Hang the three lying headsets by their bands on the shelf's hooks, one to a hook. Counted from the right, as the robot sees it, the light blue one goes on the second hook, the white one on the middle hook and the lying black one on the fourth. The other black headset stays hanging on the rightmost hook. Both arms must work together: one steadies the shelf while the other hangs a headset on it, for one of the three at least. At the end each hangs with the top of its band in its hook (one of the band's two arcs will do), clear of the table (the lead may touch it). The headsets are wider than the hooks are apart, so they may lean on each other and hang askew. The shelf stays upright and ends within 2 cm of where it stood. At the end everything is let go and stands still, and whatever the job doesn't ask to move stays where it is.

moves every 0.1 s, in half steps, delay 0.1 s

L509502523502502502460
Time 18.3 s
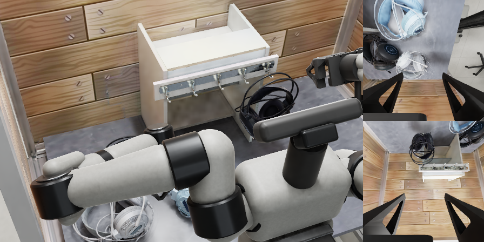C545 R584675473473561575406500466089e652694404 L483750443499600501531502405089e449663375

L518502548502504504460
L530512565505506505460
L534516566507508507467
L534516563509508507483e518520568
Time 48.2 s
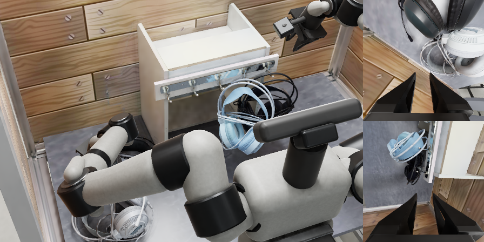C545 R577698527472593522457467584035e640665440 L434770467474596498581521445030e452689393

R486526520489512507500 L459548481492480487500
R491520511493508505500e487482512 L482532488495488491500
R495514511494508503500e489482509 L493530495497494494500
R493506511496508502500 L494534497499494494500
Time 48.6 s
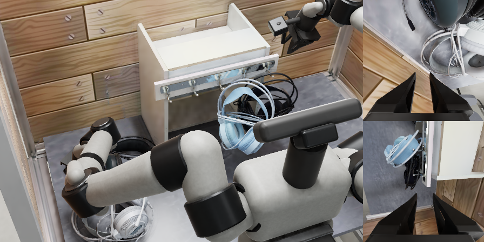C545 R576704530470594517465472589035e637663443 L426777463481598492588514455030e453692395

R485500512498506504500 L489536491497492494500
R493504511496506504500 L491532491497494494500
R497508508496504502500 L496524498
R497508506496504502500 L498518500500498498500
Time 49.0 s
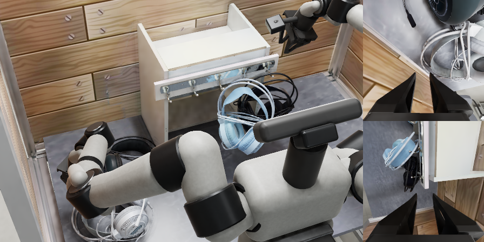C545 R574704532468593517468473591035e635661444 L423782462484598490591510459030e455695397

R495508505 L498516498
R496506504498504502500 L498516498498498498500
R498506504 L498516498
R501506506498504502500e494486503 L500514500500498498500
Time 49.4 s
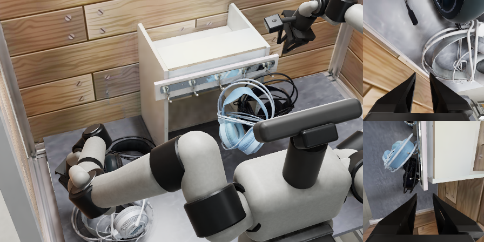C545 R573704533467593516470474592035e634661445 L422785461485598489592509461030e456696398

R501506506e493486505 L500512500
R498500502 L500510498
R490490501 L502508500
R492494501 L502506502
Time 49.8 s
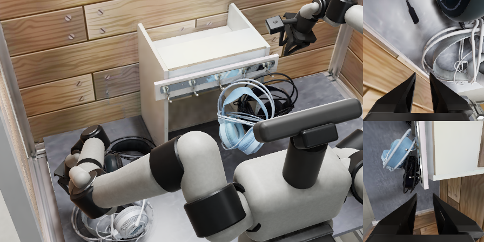C545 R574707534467593515473476593035e634660446 L421786461486598489592509462030e456697398

R494496499 L502504502
R496496500 L502504502
R496496500 L502504502
R496496500 L502504502
R496496500 L502504502
R494496499 L502504502
R496496498 L504504500
R496496500
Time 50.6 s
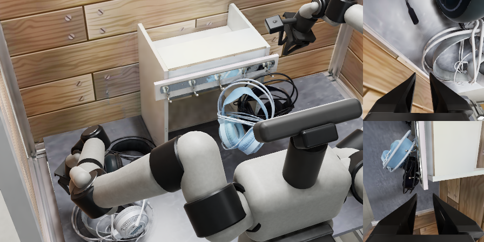C545 R574707534467593515473475593035e633660446 L421786461486598489592509462031e456697399

hold
hold
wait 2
R496502500 L498504500500500498491
R496506500 L498510500500498498491
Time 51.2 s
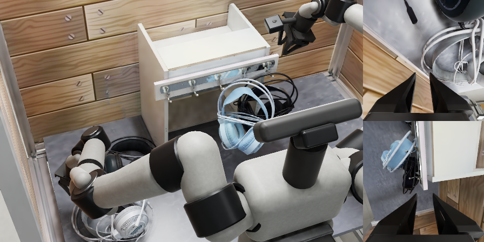C545 R574706534467593515473475593035e633659446 L422787461487598489592508462029e456697399

R496510500 L496512502500498500495
R496512500 L500514502
R498510500 L502510504
R498512498 L500508502
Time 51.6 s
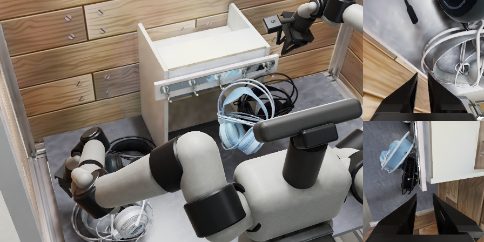C545 R573706534467593516472474592035e633659446 L421788461487599489592508463021e457698399

R498514500 L496508502500498500500
R498516500 L498512500
R498516498 L500514500
R498514500e494492503 L500514502
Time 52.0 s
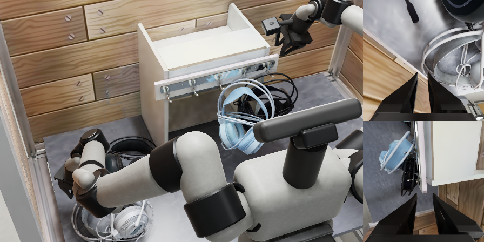C545 R572708534467593516472474592035e632659447 L421790461488599488593507464021e458699400

R498516500e493490505 L496512502
R500514500 L496510502
R496508498 L496512500
R496510500 L498514500
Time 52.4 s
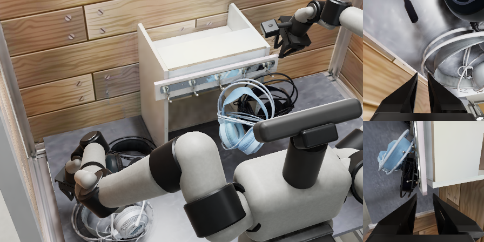C545 R571710535467593516472474593035e632659447 L421793461488599488593507464021e459701401

R496512500 L498514500
R496514500 L500512500
R498516498 L498512500
R498518498 L498512500
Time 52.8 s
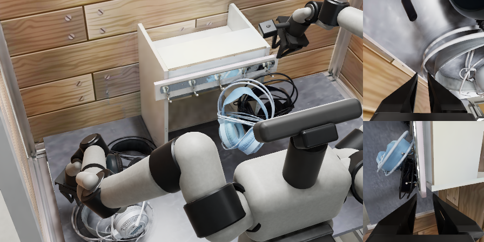C545 R570711535467593516472474592035e631658448 L421795461488599488593507464021e460702402

R500516500 L498512500
R498516500 L498512500
R498516500e493492505 L498512500
R500516500e493492505 L498512500
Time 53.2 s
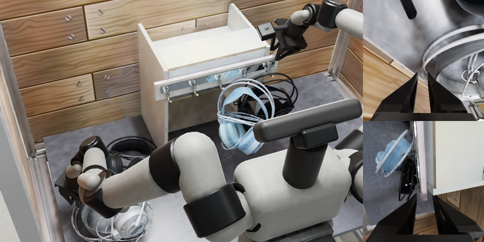C545 R569713535466593516472474592035e630658448 L420797461488599488593507464021e461703403

R502514502 L498514500
R496508500 L498514500
R496510500 L500514500
R496510500 L500512502
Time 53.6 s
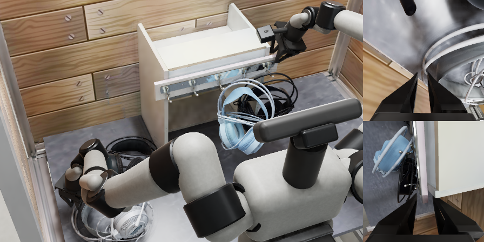C545 R569715535467593516472474593035e629658449 L420800460488599488593507464021e462704404

R498510498 L498506502
R502508498
R502506500
R502506500
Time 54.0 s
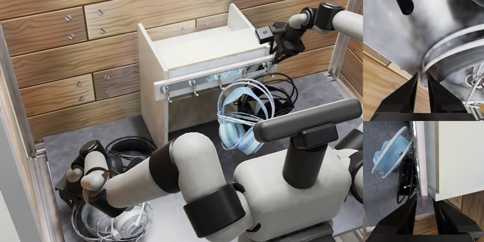C545 R568716535467593516472474592035e629658449 L420801460488599488593507464021e463705404

R502506500
R502506500
R502506500
R502506500
R502504500
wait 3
R502502500500500498474 L500500500498500498478
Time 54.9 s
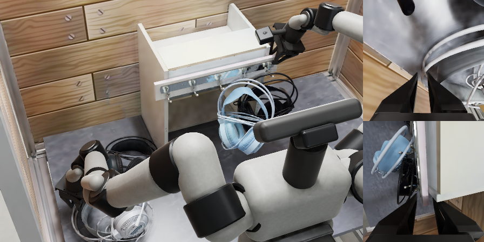C545 R569716535467593515472475593035e629658449 L420801460487599488593507464021e463705405

R502500500500502498474 L500500500498500498478
R502500500500502500486 L504500500500500498492
R500500502500500500491 L504500498500500498493
R500500502500500500491 L502500498500498500493
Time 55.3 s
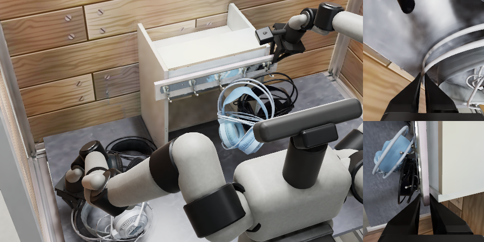C545 R569717535467593515472475593019e629658449 L419802460487598488593507463008e463705405

R500500502500502500491 L502500498500498500493
hold
hold
L508484497500504500493
L515468494500510502493
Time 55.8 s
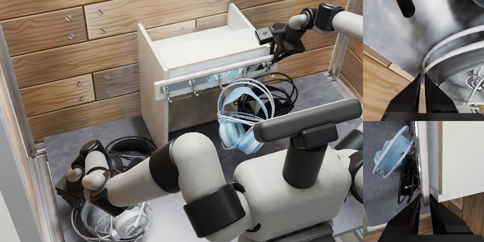C545 R569717535467593515472475593019e629658449 L420801461487598488592508463007e463705404

L519450488500516504493
L516436482501518506493
L506454483499512506493
L509450489501512506493
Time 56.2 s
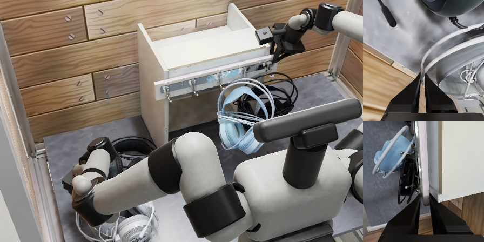C545 R569717535467593515472475593019e629658449 L425794460484598490588509453007e456701396

L521436493503516506493
L530426497503520506493
L512450497503512506493
Re496488500 L516450498503512506493
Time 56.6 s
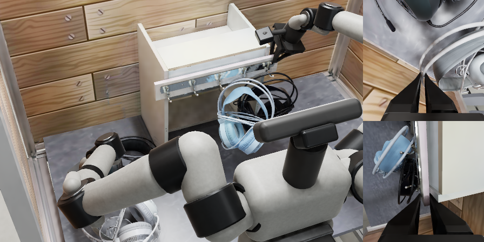C545 R569717535467593515472475593019e629658449 L431782458479598494580513442007e451692389

Re496488500 L530444497502516504493
L540430499502520504493
L520450502502512504493
L519450504502510504493
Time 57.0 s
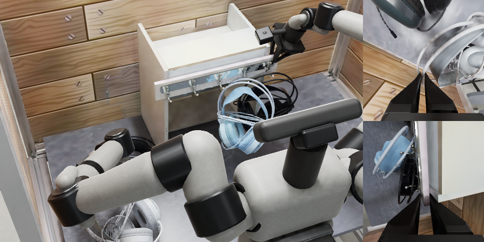C545 R569717535467593514472476593019e628657449 L437773457476597498572517433007e449685386

L532446500502514504493
L547436503504520504493
L527454505502512504493
L523454505502512504494
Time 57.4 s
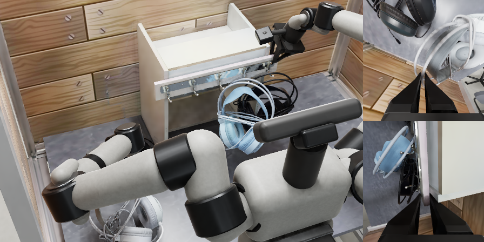C545 R569717535467593514472476593019e628657449 L445764458475597503565519426007e448678384

L537448506502516504494
L550438510504520502494
L529456509502512502494
L529458509502512504494
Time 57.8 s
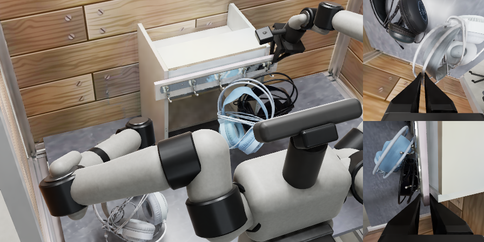C545 R569717535467593514472476593019e628657449 L452755459474596507556521420007e448673383

L541452509502516504494
L558444513504520500494
L534458512504512502494
L534460514504512502494
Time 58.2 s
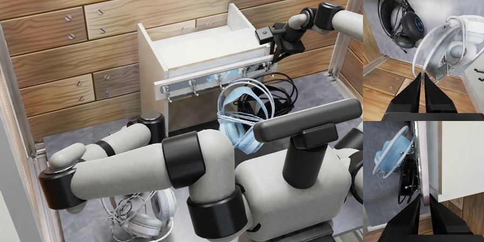C545 R569717535467593514472476593019e628657449 L460748460474596511547523415007e449668383

L548458515502516500494
L564452517502520500494
L544464517504514502494
L542464517504514500494
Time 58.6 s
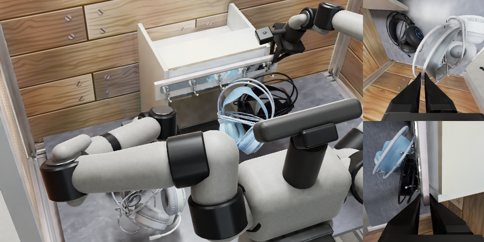C545 R569717535467593514472476593019e628657449 L469741462475596515538524411007e450664385

L550462516502518500494e512470517
L565454523502522500494e514464520
L546464519504516500494
L545470519504516500494
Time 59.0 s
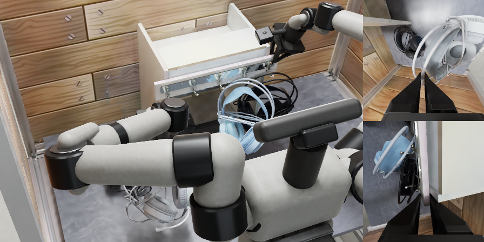C545 R569717535467593514472476593019e628657449 L478734466476595519528526408007e452660388

L556470518502520498494
L569462524502522498494
L550470516502516498494
L548472518502518498494
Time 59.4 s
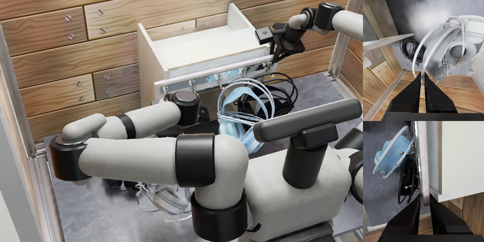C545 R569717535467593514472476593019e628657449 L486730469480595522519526405007e454658391

L555470524502520498494e517478522
L566464531504524498494e522476530
L547472521504516500494
L543480519502516500494
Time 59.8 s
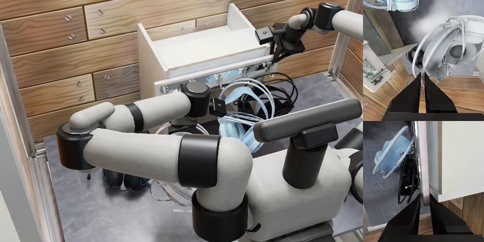C545 R569717535467593514472476593019e628657449 L499724474486595526505527404007e456655395

L553478526500520498494
L568472532502526496494
L545476523502518498494
L541484521500516498494
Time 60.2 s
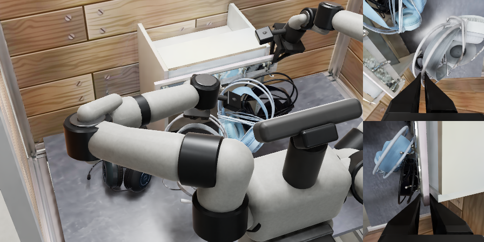C545 R569717535467593514472476593019e628657449 L509721479491595529492529405007e459654400

L552484528500522498494
L562478533502526496494
L566480533502528496494
L556486534502526496494
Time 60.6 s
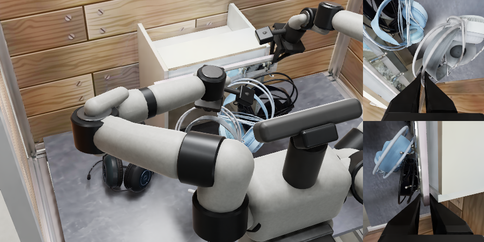C545 R569717535467593514472476593019e628657449 L519718484498595530478529407007e462655405

L550488528500522498494
L532494516500514498494
L526496513500512498494
L524496517500512498494
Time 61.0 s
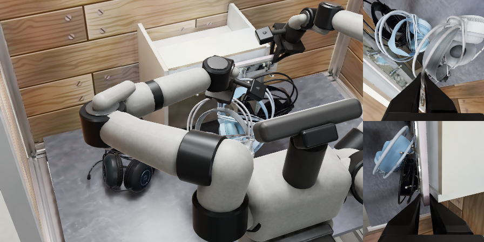C545 R569717535467593514472476593019e628657449 L528716489504595531466530411007e464656410

L524494517500512498494
L521494512500510498494
L515496508500508500494
L511498509500506500494
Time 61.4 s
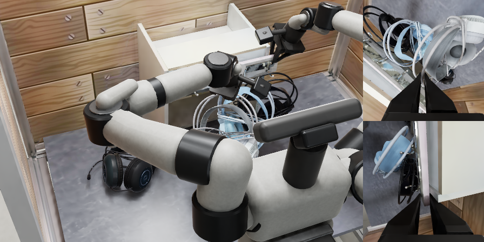C545 R569717535467593514472476593019e628657449 L532715492508595530460531414007e466658412

L511496509500506500494
L511496509500506500494
L511496507500506500494
L509496507
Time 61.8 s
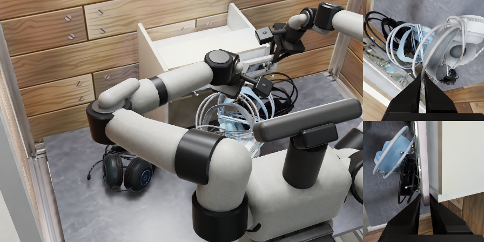C545 R569717535467593514472476593019e628657449 L534715493509595530457531415007e467658413

L504496504
L502496502
hold
hold
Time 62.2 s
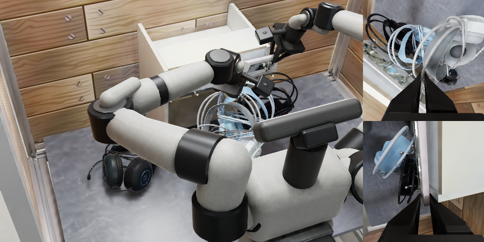C545 R569717535467593514472476593019e628657449 L535715494510595530456531416007e467659414

hold
hold
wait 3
L501500506
L499502510
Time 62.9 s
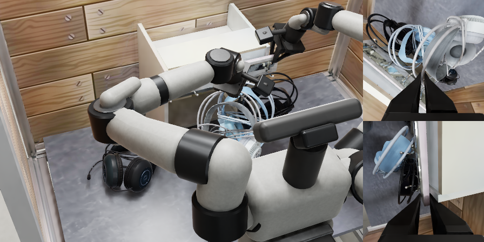C545 R569717535467593514472476593019e628657449 L535715494510595530456531416007e467659414

L500504514
L497504512502498498494
L499502512
L499502510
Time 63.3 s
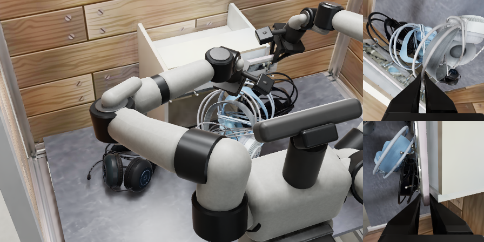C545 R569717535467593514472476593019e628657449 L535716496510595530456531416007e468659415

L499502512
L501502512
L500502514
L498502514
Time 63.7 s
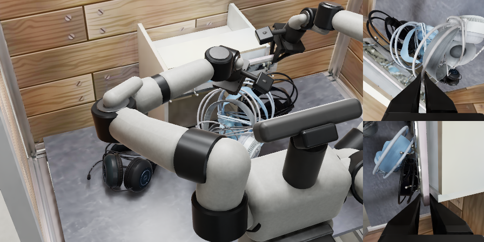C545 R569717535467593514472476593019e628657449 L535716497510595530456531416007e469660416

L500502514502498500494
L499502512
L501502512
L498502514502498498494
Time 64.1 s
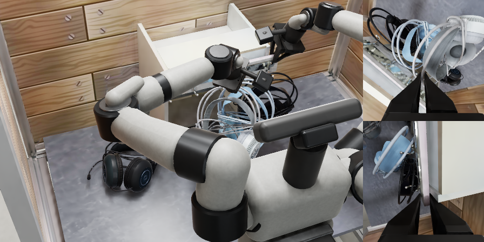C545 R569717535467593514472476593019e628657449 L535716500510595531457532416007e470661417

L498502514
L500502514502498500494
L502502514
L502500514502498498494
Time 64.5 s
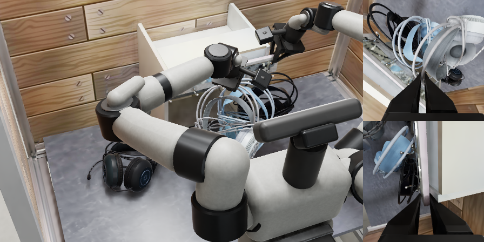C545 R569717535467593514472476593019e628657449 L535717502510595531457532415007e470662418

L499500510
L497502512502496498494
L500502514
L499500512
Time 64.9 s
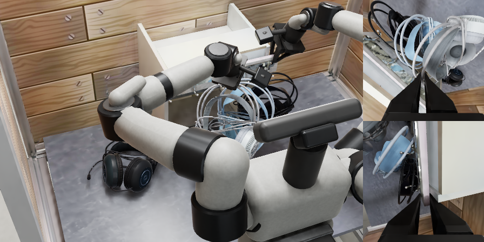C545 R569717535467593514472476593019e628657449 L535717504510595531459532415007e471662419

L497502508506502499494
L495508505508506497494
L492512503506508497494
L488514499504506498494
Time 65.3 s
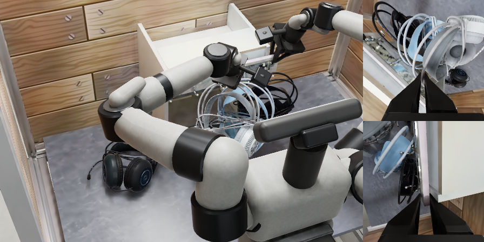C545 R569717535467593514472476593019e628657449 L535718506512593534457536417007e471663419

L490510501506506497494
L492510501506506497494
L490512501506506497494
L490512501506508497494
